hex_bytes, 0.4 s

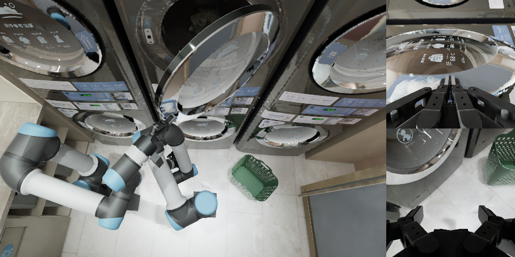R -92 1562 366, 39 85 35, 68 0 -74, 85. L -83 734 325, 62 0 78, 0 100 0, 1. Camera 2198, 0 93 37, 100 0 0

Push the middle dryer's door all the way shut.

8008008008008008000016ED8008687FF7BB800FFF
